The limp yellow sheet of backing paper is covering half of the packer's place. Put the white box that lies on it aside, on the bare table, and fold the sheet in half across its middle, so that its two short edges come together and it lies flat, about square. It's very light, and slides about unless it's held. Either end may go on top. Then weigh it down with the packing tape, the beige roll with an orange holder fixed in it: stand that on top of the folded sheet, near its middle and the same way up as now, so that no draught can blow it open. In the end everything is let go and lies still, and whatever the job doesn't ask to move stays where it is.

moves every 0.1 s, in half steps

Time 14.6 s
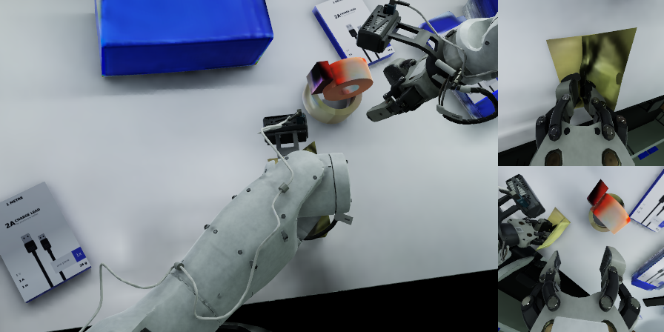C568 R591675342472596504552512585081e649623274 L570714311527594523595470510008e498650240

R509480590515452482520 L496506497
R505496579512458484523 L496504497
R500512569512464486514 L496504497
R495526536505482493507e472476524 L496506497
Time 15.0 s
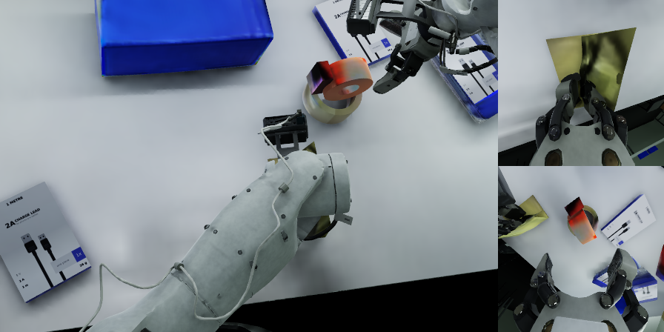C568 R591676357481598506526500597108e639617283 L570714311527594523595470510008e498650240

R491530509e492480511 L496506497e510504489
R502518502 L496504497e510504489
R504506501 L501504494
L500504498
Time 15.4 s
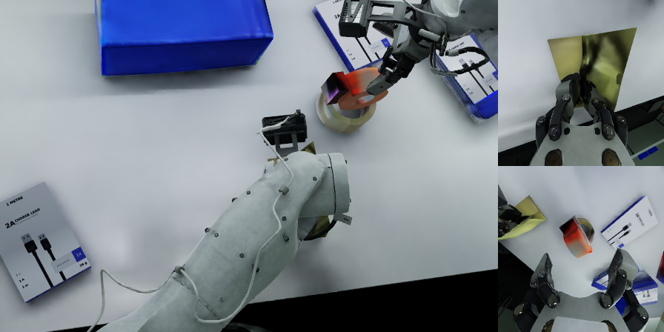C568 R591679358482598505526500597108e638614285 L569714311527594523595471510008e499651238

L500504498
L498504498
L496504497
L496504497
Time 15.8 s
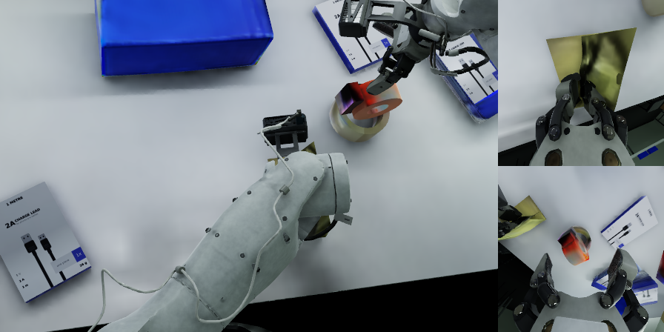C568 R591679358482598505526500597108e638614284 L570714311527594523595470510008e499651238

L496504497
R497498479498506502492 L492484497499500494492
R493496461495514503492 L486466498500500488492
R492496430493522507478 L480436501503500480492
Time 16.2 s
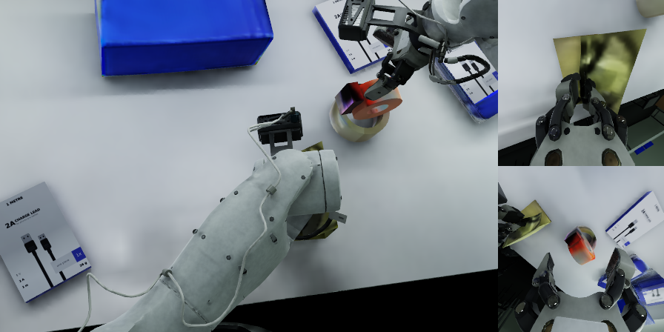C568 R590678354481598505531501595102e641615283 L568711310530593522594467510008e496652237

R489494409491530509482e570488460 L476414499504500472492
R490494400491530509473e573480456 L466404499504500472492
R494492400491530507481 L458406498504500474492e458512472
R490490400489530508472 L450406499503498476492e457508474
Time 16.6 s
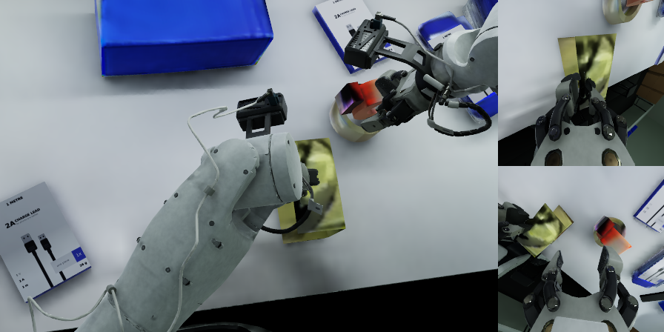C568 R587676333475597504555511583065e656613273 L560691309549584523585448509008e485654232

R488492397489530508481 L444408498503498476492
R484496403491532509472 L430418498505498482492
R482502402490532511481 L418428496504498488492
R473528421488532510474 L408448495e416482494
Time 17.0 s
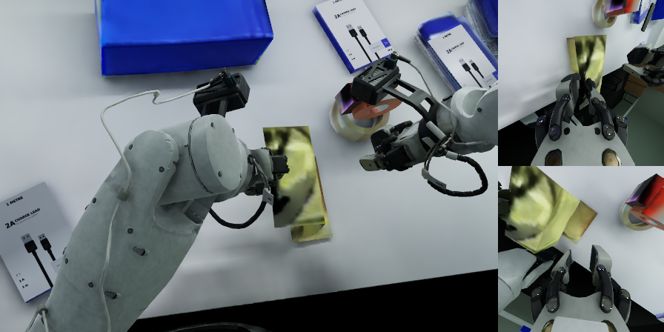C568 R584676314469595504573521565031e664613264 L546675307559577524578438509008e473654228

R464550438486534510483 L402462494502500502492e406474497
R455572463489530508482 L393484497502500512492
R454586483489526507490 L400498496502500514492
R452592493489522507492 L408522495499500518492
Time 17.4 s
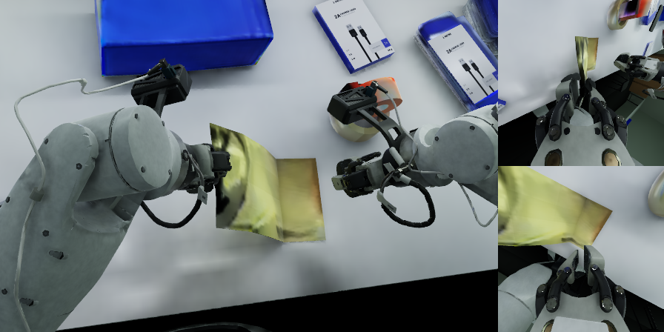C568 R575690309464593506584530546008e662619263 L525674306552582524583445509008e458649226

R456592498491520507500 L416538492497500520492e429464490
R465584501493512503494 L434554493497500520492e435464491
R475576505494506501500 L440564497499498522492
R485552506 L466560495498500516492
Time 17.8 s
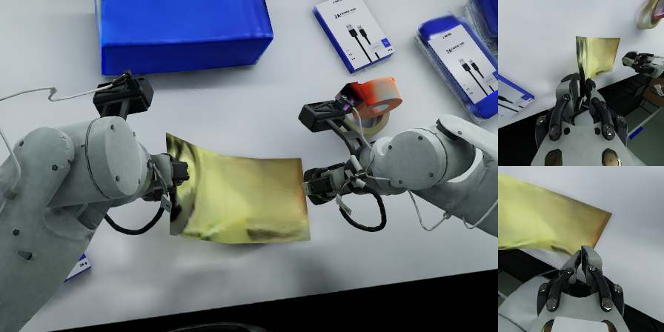C568 R568706311462592505586534538000e655628265 L512684305540588523590457510008e448644224

R493536503 L479558495498500512492
R498518502 L488542496499502508492e484488502
R498506498 L493526495e481484505
L494510501
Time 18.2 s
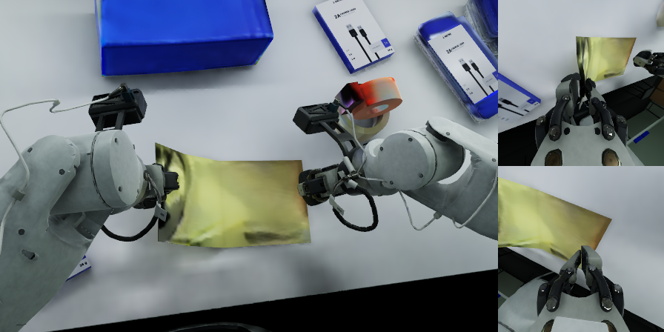C568 R567709311462592505586534538000e654629265 L510692304536590523591461510008e446643223

hold
hold
L502496502
L502496502
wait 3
R497520493500502500500
R495540489
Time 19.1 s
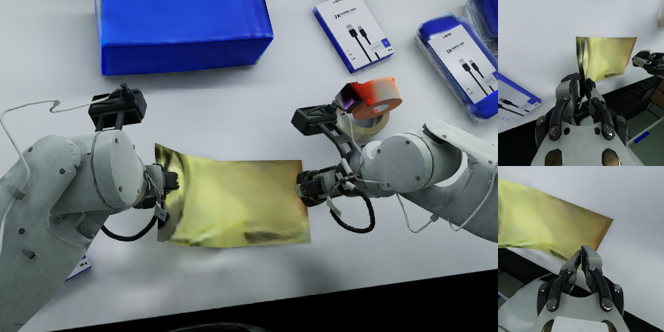C568 R567711311461592506586534537000e653630265 L509692305536591522592461510008e445643224

R498538488
R501526494
R500518500 L510486501501500496492e491490507
R502516500 L522474503501500490492e491490507
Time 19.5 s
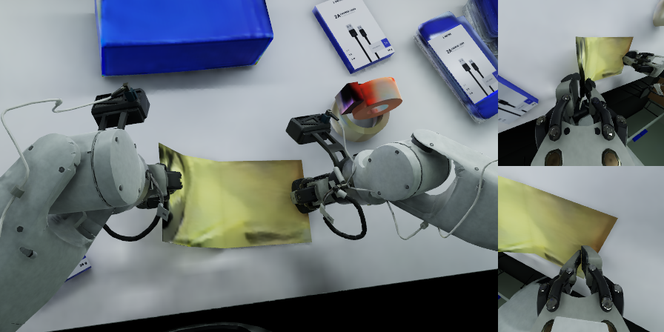C568 R566716310461592505587534537000e652632264 L512690305539589523590458509008e445642225

R500512500 L536462505504500488492
R502510498 L554454506502500486492
R502510498 L570456508501502490492
R502510498 L574464508501502494492
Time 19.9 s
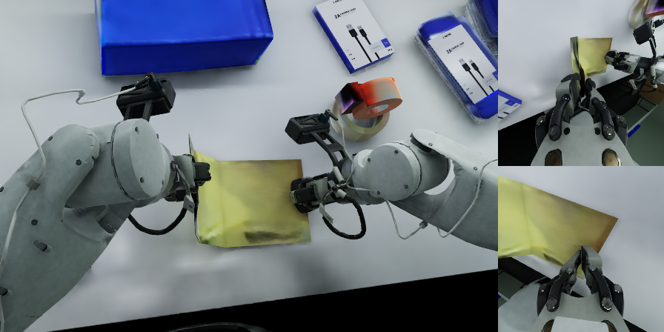C568 R566716310461592505586534537000e652632264 L523682306545586523587452509008e449643229

R502510498 L578474507
R502510498 L580482507501500496492
R504508499 L582496506
R505508497 L580506505
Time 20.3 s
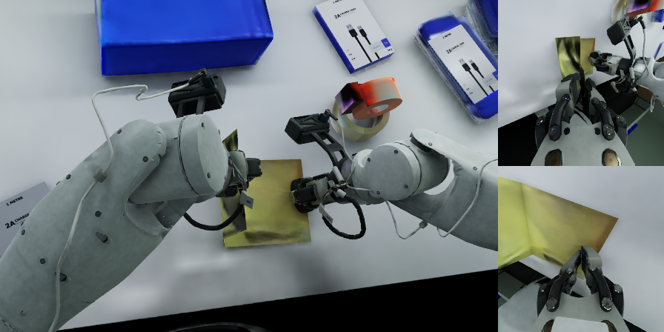C568 R566716310461592505586534537000e652632264 L539679307547585524586450509008e457645235

R505510497 L572512504500500498492
R504508499 L562516505
R504508499 L540516502498500498492
R505508497 L524510501
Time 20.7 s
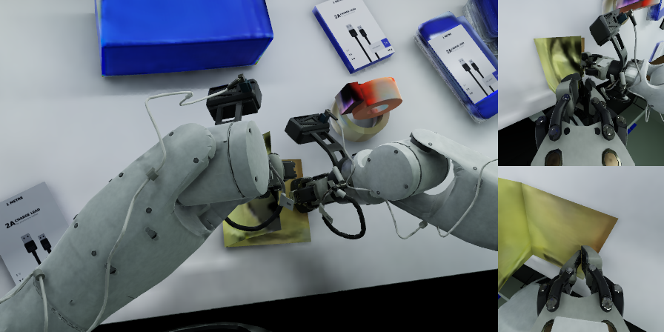C568 R566716310461592505586534537000e652632264 L550682308549584524585448508008e465647238

R505508497 L510506503
R504508499 L504504501
R504508499
R505508497
R505510497
R504510499
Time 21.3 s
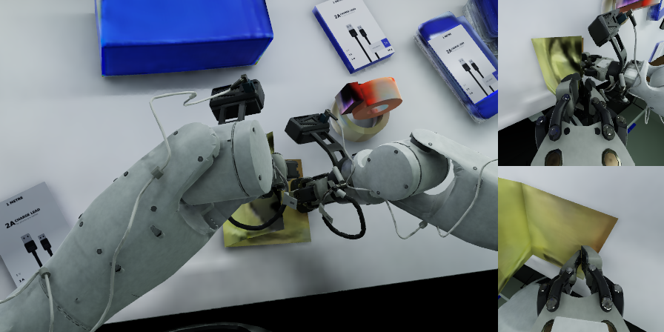C568 R566716310461592505586534537000e652632264 L551682308549584524585448508008e466647239

R505508497
R505508497
R521492493 L520510501
R538476487 L540518504
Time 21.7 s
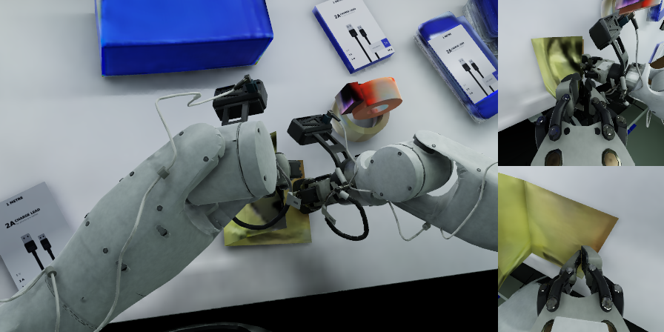C568 R568715309461592505586534537000e654630263 L553683309549584524585448508008e469648239

R575458472 L563540501499502504492
R596446463 L574562504499502508492
R585418470 L568570502498502512492e585514502
R557390482 L554570502498500514492e581510497
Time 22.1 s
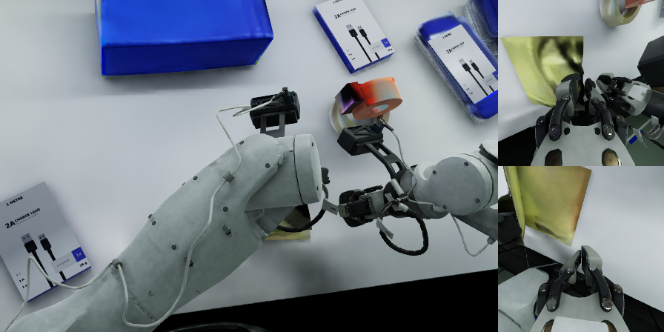C568 R584702302462592504587534536000e667619255 L566695311542587525589455507008e482650241

R539374508506494499514 L545574494494500511492
R541376524508488497508 L533576497496500514492
R538410562513470494526e501484510 L519570497496500512492
R537444592518456488520e479510537 L513562496498500512492
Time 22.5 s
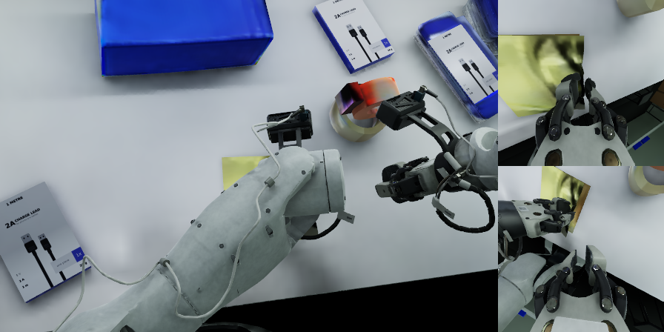C568 R592683306464593503582530549015e671611252 L572708310536590523592461508008e493650241

R532464603516454488535 L504544499499500510492e534502491
R529468605516454488524 L505528495e526502490
R529472607518454488536 L503514494
R530474603518454488525 L499506496
